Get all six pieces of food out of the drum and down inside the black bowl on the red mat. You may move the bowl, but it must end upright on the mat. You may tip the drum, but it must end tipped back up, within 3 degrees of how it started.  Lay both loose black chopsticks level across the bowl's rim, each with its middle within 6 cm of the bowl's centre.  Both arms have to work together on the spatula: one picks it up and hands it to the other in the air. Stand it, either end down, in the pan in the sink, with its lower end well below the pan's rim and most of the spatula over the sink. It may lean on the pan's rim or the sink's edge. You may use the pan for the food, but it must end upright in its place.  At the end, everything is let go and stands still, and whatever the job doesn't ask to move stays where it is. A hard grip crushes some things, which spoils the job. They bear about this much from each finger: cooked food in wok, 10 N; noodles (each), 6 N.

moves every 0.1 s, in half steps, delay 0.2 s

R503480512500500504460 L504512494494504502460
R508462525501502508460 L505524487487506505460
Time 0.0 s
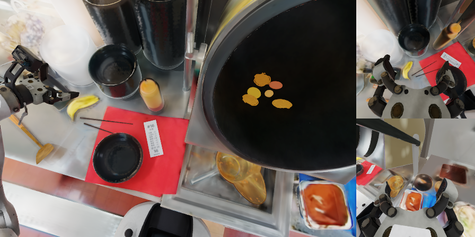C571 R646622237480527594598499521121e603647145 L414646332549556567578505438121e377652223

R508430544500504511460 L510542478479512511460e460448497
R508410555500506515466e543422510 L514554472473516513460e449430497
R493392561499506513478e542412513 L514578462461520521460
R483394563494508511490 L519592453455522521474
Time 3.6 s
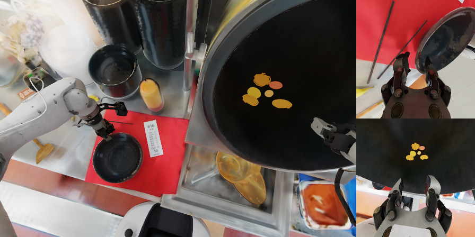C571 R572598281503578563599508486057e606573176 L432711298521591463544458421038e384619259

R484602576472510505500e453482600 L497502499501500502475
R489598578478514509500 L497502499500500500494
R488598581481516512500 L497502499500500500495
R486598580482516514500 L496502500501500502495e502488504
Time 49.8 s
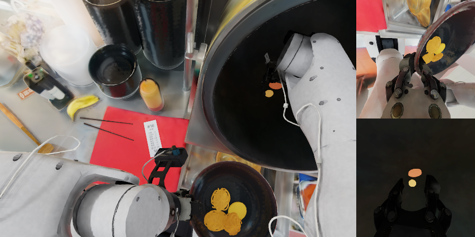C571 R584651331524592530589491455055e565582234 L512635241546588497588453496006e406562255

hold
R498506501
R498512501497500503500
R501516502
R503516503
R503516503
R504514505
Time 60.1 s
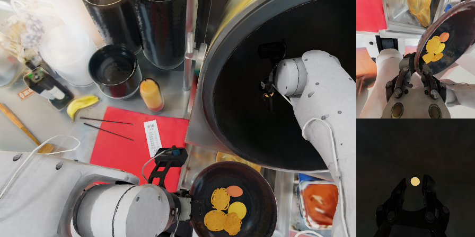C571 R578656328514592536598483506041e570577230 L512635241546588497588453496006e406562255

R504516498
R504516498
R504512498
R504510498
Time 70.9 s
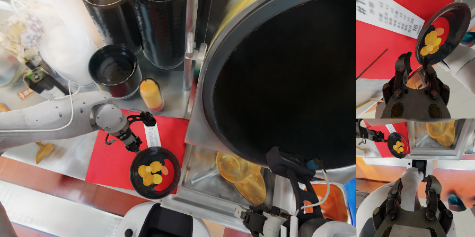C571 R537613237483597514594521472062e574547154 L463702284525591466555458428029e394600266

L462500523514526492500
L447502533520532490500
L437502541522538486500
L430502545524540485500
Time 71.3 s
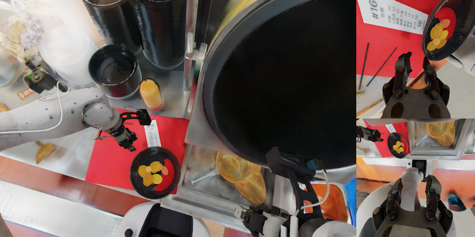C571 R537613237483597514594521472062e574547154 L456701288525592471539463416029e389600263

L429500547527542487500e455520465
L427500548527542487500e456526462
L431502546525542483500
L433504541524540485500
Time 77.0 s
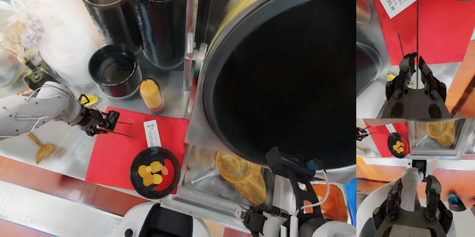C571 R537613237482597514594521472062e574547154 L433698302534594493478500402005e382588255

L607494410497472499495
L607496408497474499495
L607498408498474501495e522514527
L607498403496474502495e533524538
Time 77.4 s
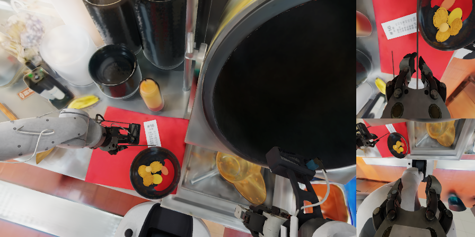C571 R537613237482597514594521472062e574547154 L455697286535594502502501400005e384584254

L611498403497472497495
L597504412497478499495
L585512419497482499495
L551530451497490499495e551546539
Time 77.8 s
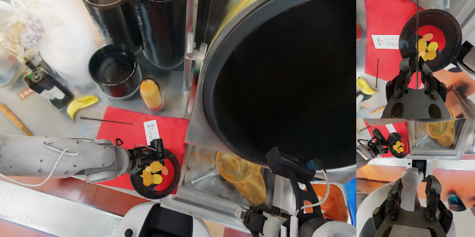C571 R537613237482597514594521472062e574547154 L475697270533594510525501403005e392587262

L521546472e525548524
L504540494
L504528498
L501514502
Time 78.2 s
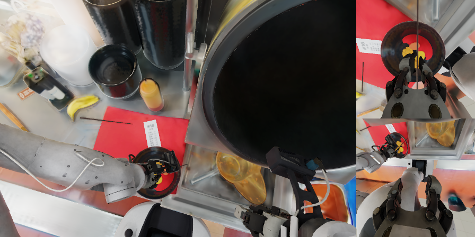C571 R537613237482597514594521472062e574547154 L484703261532594511531500405005e402594270

L500506500
hold
hold
hold
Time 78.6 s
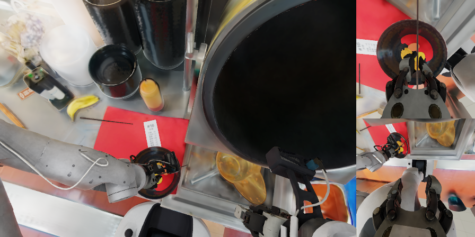C571 R537613237482597514594521472062e574547154 L484705261532594511531500405005e403596271

hold
L501500502500500500519
L501498502500500500519
L500496500500500500515
L500494500
L500480500
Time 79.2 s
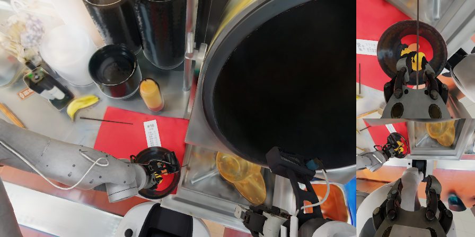C571 R537613237482597514594521472062e574547154 L484705261532594511531500405021e403596270

L500468500
L500446500
L500430500
L488454518502504499500
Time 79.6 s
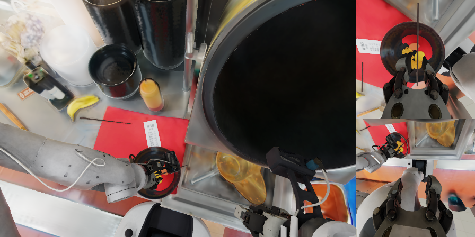C571 R537613237482597514594521472062e574547154 L484701261532594511532500405023e401593269

L473486533502506499500e452498473
L443506554500508500500e432510461
L427510570500512500500
L412510589503512501500
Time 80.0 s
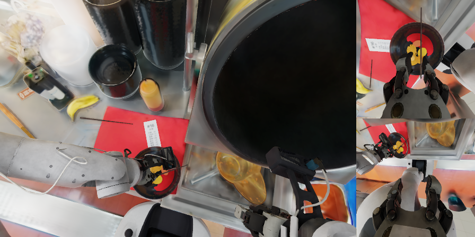C571 R537613237482597514594521472062e574547154 L480694265533594509526500404023e393590264

L409510592503514501500
L406510596503512501500e447526457
L408510595500512500500e457530466
L407512593500512500500
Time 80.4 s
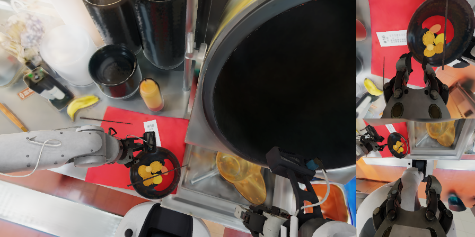C571 R537613237482597514594521472062e574547154 L464696280534594505514500401023e381591255

L409512592503514501500
L406512591503514501500
L405514590501514502500
L405514590501516502500e516524522
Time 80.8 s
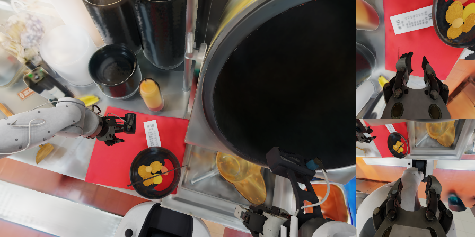C571 R537613237482597514594521472062e574547154 L443698301535594500499501400023e377596252

L407514589501516502500e523530529
L425536570501510502500
L444556554501508502500
L470558521
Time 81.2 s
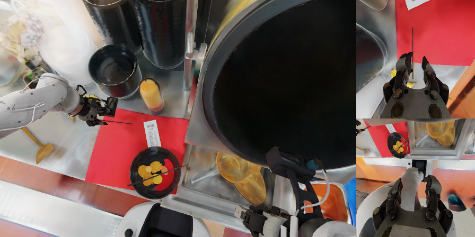C571 R537613237482597514594521472062e574547154 L428701316535594497489501401023e380599256

L484550504
L497526499e517504515
L497508499e512496508
hold
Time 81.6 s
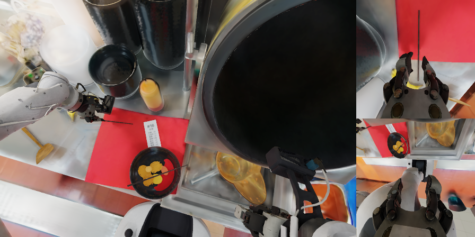C571 R537613237482597514594521472062e574547154 L423711321534594496486501401023e386605261

hold
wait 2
L500506500498498501500
L501512497498496501500
L499516492
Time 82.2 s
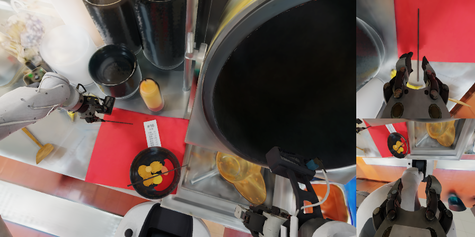C571 R537613237482597514594521472062e574547154 L422711321534594496486501401023e387604262

L497512493498498501500
L498512494e513492510
L498514496e518492512
L497512497
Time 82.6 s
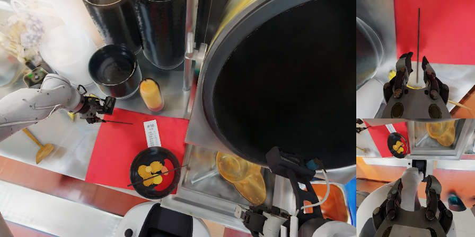C571 R537613237482597514594521472062e574547154 L423713320534594496488500401023e388605263

L497514499
L499516498
L498516496
L499516498e517498510
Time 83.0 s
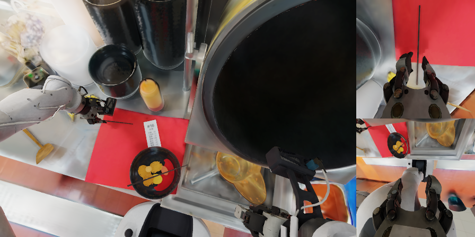C571 R537613237482597514594521472062e574547154 L423715320534594496488500401023e390604265

L499516498e518498512
L497512497
L497510499
L499512498
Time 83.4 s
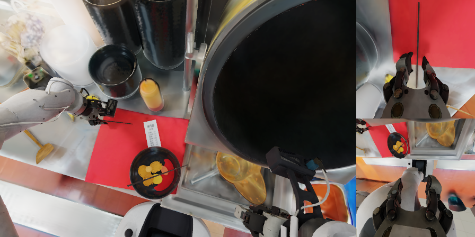C571 R537613237482597514594521472062e574547154 L423718320534594496488500401023e392605266

L499512498
L499512498
L501512497e515498509
L501512497e517498510
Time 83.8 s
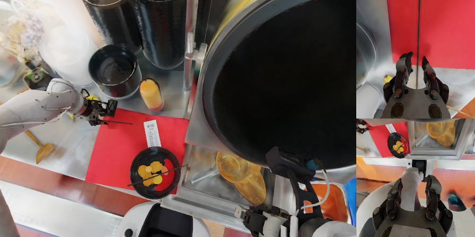C571 R537613237482597514594521472062e574547154 L422720320534594496488500401023e393606267

L500500500500500500500
L500500500
hold
hold
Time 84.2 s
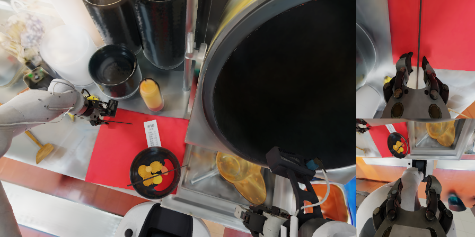C571 R537613237482597514594521472062e574547154 L423721321535594496489500401023e395606268

L499502498500500500476
L499504498500500500476
L499504498498500501487
L499502498498500501495
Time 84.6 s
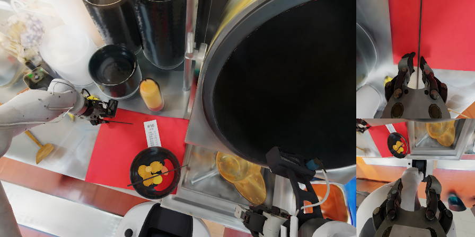C571 R537613237482597514594521472062e574547154 L423721321535594497489501401005e395606268

L499502498500500500495
L499502498500500500495
L499486498e505482502
L499472498e503470501
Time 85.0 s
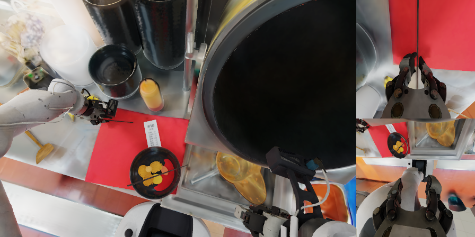C571 R537613237482597514594521472062e574547154 L423721321535594497489501401005e395605268

L502444504
L502426504
L500450506
L502482506
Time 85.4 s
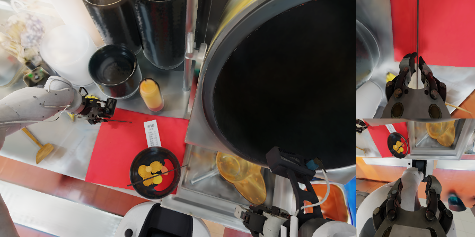C571 R537613237482597514594521472062e574547154 L423714320534594496489500401005e395600267

hold
hold
L500476500
L500454500
L522436486502496499495
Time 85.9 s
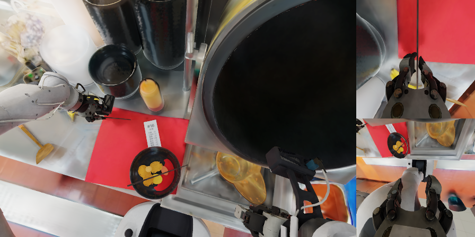C571 R537613237482597514594521472062e574547154 L423709321535594496489500401005e393596265

L543430467502492499495
L574452443501488497495
L590478430501484497495e489456474
L596494412497484499495
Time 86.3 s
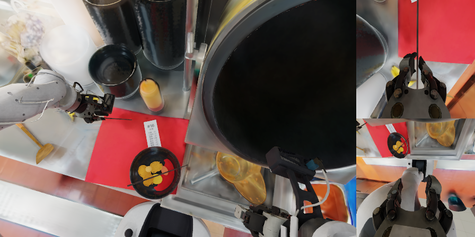C571 R537613237482597514594521472062e574547154 L428699316534594498494501400005e389588261

L594494413498484501495
L596494412498484501495
L596496412497484499495e497502499
L598496413499484498495e500514506
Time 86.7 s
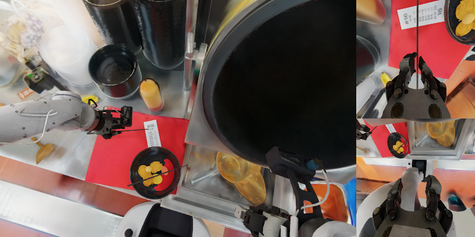C571 R537613237482597514594521472062e574547154 L447697300534594503508501400005e388581257

L599496411499484498495
L598498407497486499495
L597498410497486499495
L580508423497488499495e544530538
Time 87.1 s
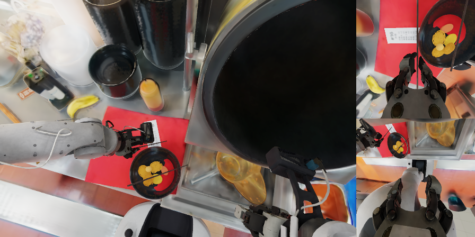C571 R537613237482597514594521472062e574547154 L468697282533594509524501403005e392583261

L566518435497492499495e541540537
L538534460
L516542482
L502536499
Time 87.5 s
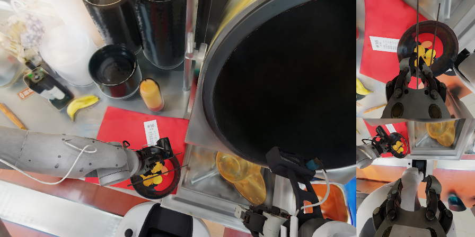C571 R537613237482597514594521472062e574547154 L480699271532594511532501405005e400586267

L499526503
L501514502
L501506502
hold
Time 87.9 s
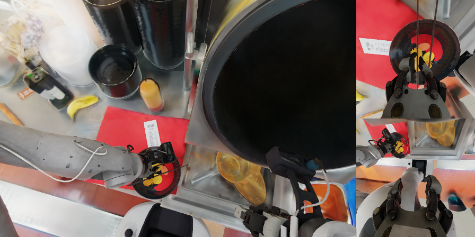C571 R537613237482597514594521472062e574547154 L481706269532594510531500405005e403591269

hold
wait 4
L500498500500500500519
L500498500500500500519
L500496500500500500515
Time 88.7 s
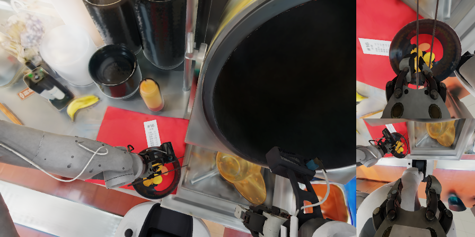C571 R537613237482597514594521472062e574547154 L481706269532594510531500405007e403591270

L500494500
L500480500
L500466500
L503444501
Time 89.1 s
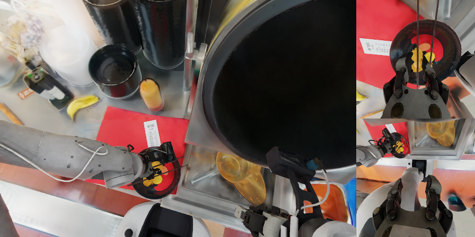C571 R537613237482597514594521472062e574547154 L481705270532594511531500405023e403590269

L502430499
L485450515500492500506
L463478531498484501506
L429492549494472502500e424520458
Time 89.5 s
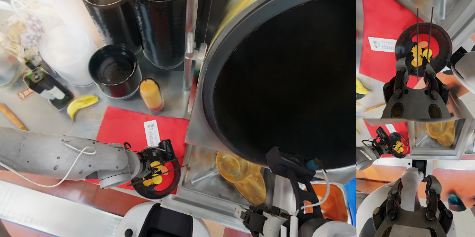C571 R537613237482597514594521472062e574547154 L480695270531594511532500405024e398585265

L406494565495462504500e407530444
L393498571499454503500
L385500568500454500500
L378504562503452501500
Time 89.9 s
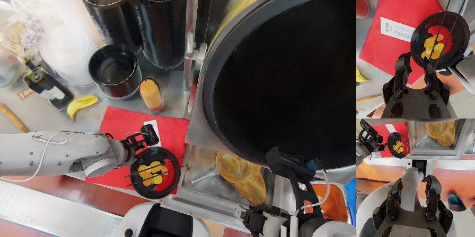C571 R537613237482597514594521472062e574547154 L465693280526595514552499414029e384588256

L377508558504450500500
L378510551504450500500e434572410
L375512548506448500500e444578408
L374514542508446499500
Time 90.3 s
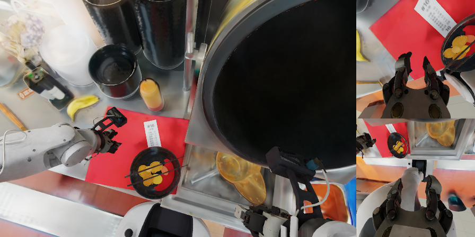C571 R537613237482597514594521472062e574547154 L440695293518595524577501437029e369596240

L372516536511448500500
L372512536513448499500
L371512533513446499500
L369510529515446500500e493520447
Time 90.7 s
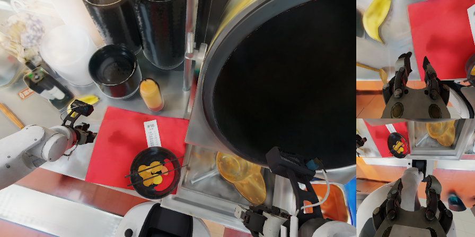C571 R537613237482597514594521472062e574547154 L413698302506593536595505470029e361610223

L367510525517446499500e495510457
L364516516515446500500
L363516514515446500500
L366518513515446500500
